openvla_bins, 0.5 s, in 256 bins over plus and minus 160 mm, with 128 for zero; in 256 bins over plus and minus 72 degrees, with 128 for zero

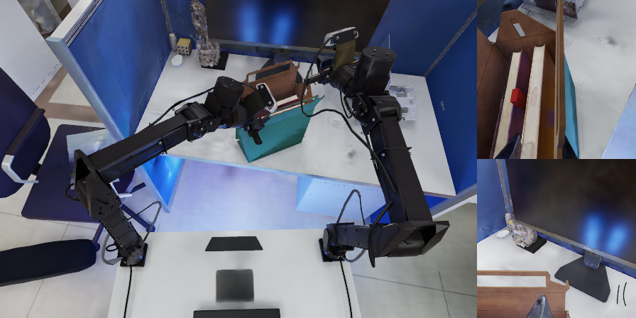R 207 -263 698, -39 -67 63, 91 -35 20, 0. L 72 -125 758, 71 -15 69, 40 89 -22, 28. Camera 858, 1 -50 -86

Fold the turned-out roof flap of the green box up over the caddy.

128 128 128 128 128 128 0 116 93 144 110 128 126 117
